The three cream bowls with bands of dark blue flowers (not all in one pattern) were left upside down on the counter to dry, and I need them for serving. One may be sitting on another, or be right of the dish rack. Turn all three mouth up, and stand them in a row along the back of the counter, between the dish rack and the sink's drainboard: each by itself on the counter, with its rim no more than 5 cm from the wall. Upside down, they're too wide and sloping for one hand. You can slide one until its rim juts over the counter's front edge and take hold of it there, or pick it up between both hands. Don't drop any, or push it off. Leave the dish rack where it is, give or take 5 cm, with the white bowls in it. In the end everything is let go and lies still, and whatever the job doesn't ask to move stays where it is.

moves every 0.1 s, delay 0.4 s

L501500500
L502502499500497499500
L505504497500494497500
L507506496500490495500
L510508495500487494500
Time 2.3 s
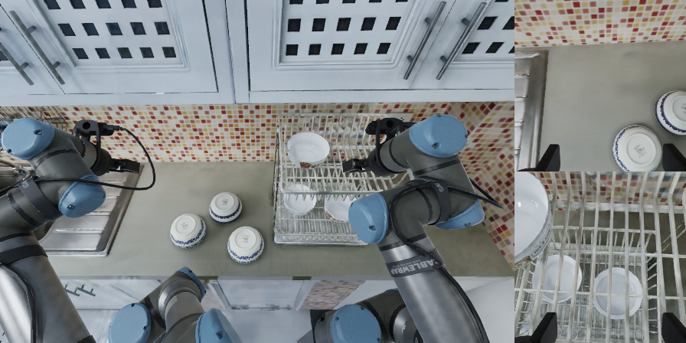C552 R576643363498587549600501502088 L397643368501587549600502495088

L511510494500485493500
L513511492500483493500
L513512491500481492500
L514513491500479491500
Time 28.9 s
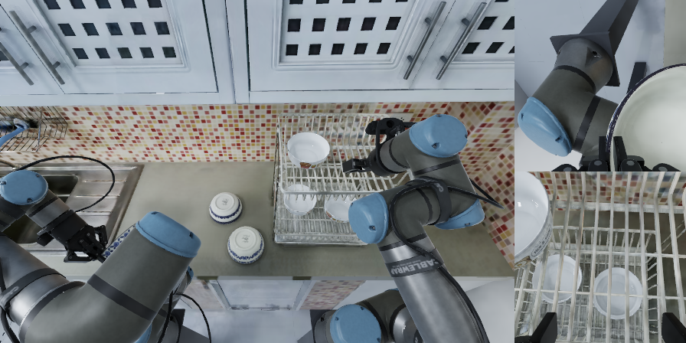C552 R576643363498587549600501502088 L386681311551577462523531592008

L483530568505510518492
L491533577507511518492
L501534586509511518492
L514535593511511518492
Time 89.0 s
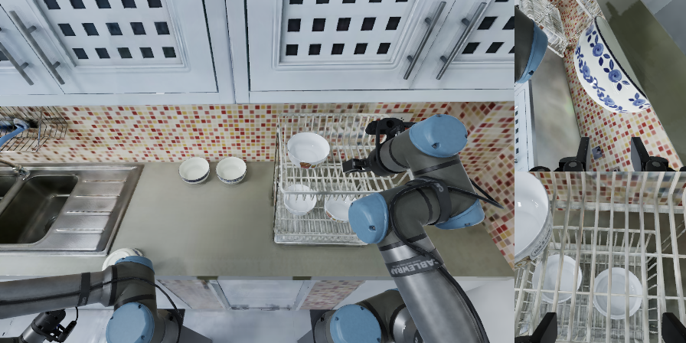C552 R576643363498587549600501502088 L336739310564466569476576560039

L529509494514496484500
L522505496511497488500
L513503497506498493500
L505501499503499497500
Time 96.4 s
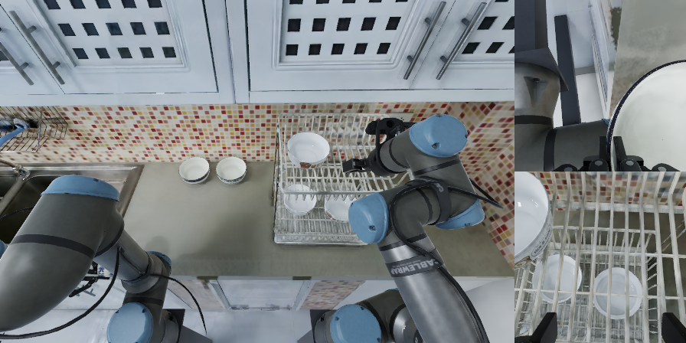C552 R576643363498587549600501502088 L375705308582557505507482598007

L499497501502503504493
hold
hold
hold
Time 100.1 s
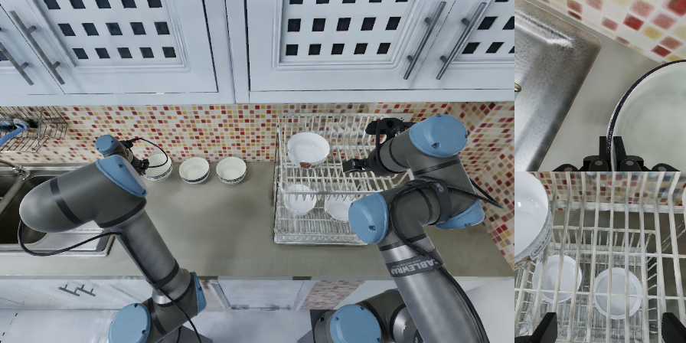C552 R576643363498587549600501502088 L356731437498594534590487542007

L500505500
L500504500
L500502500500500499521
L500501500500500499521
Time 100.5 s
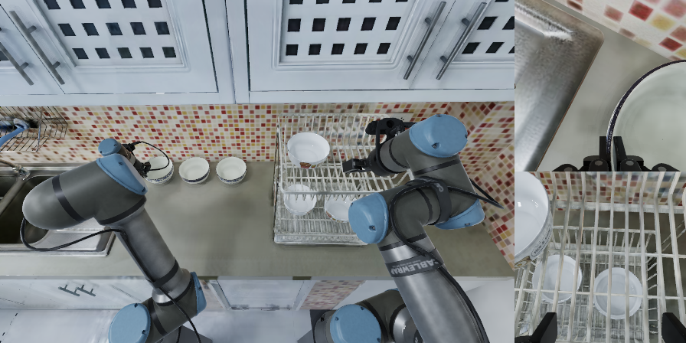C552 R576643363498587549600501502088 L356736437498594533590487543007

L500501499500500500521
L499501499499500500510
hold
hold
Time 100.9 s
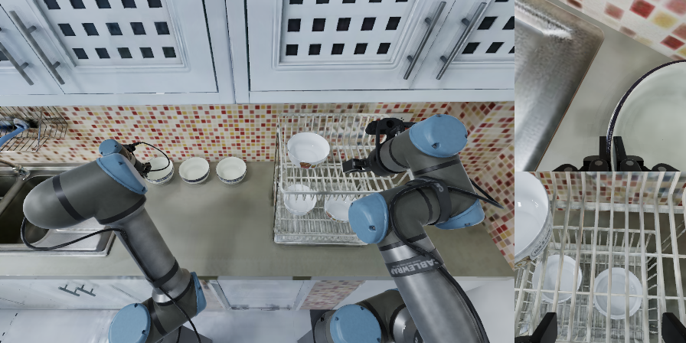C552 R576643363498587549600501502088 L356737437498594533590487543012

hold
hold
hold
hold
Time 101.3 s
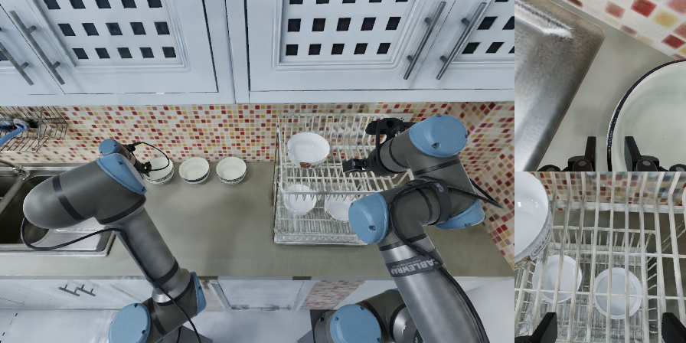C552 R576643363498587549600501502088 L356737437498594533589487543028

hold
L500495498500500500540
L500489496500500500540
L500483495501500500540
L500482495501500500540
L500483495500500500534
L500483494500500500522
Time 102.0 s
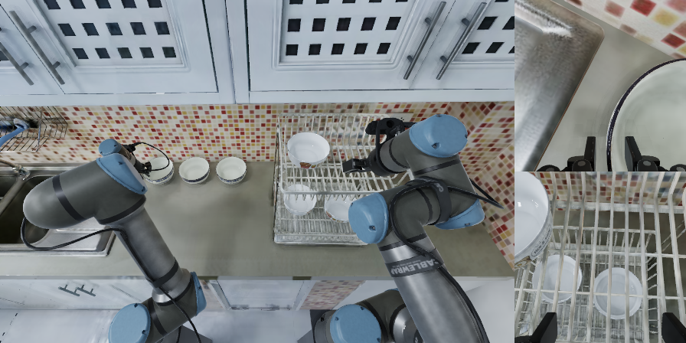C552 R576643363498587549600501502088 L356737436499595533589487543035

L499485495500499501510
L499484497
L500484499
L501481501
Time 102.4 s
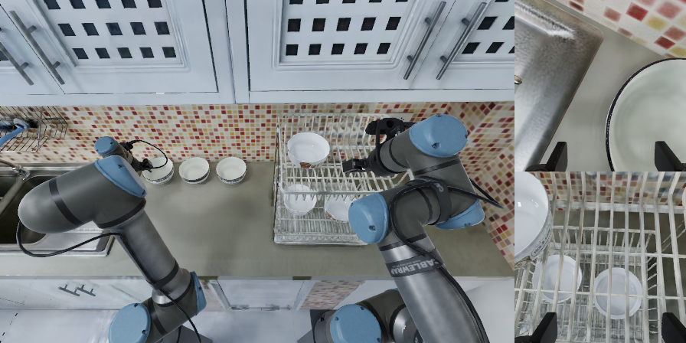C552 R576643363498587549600501502088 L356732435499594533589486542077

L500481501
L500481501
L500481501
L500483501
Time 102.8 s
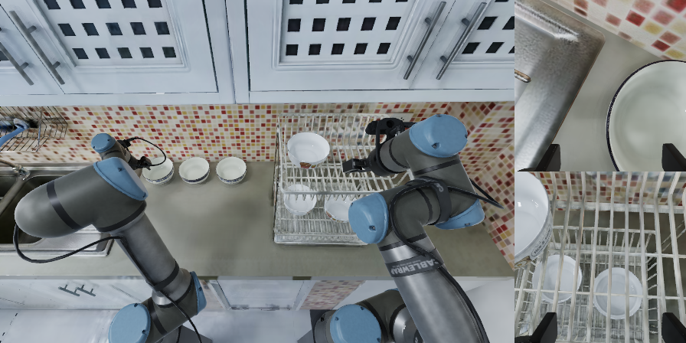C552 R576643363498587549600501502088 L356726433498595533589487543087

L500489501
L500494501
L500497501
L501498500
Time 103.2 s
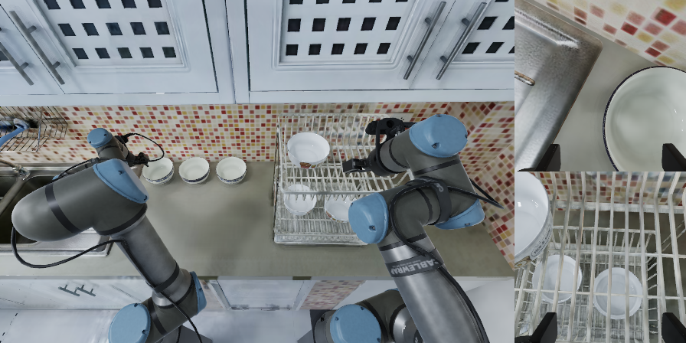C552 R576643363498587549600501502088 L356720433498595533589487543087

L501498500
L501498500
L500498501
hold
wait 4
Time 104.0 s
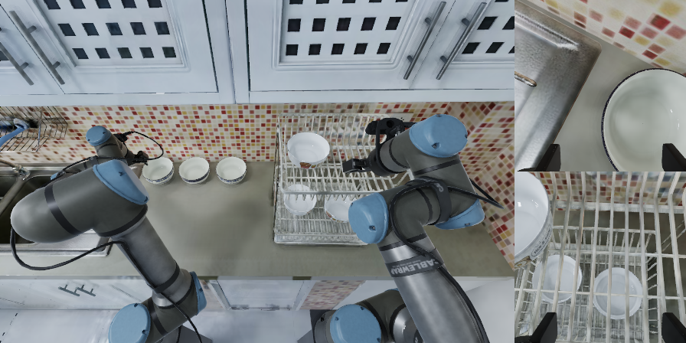C552 R576643363498587549600501502088 L356718433498594533589487543087

hold
hold
hold
hold
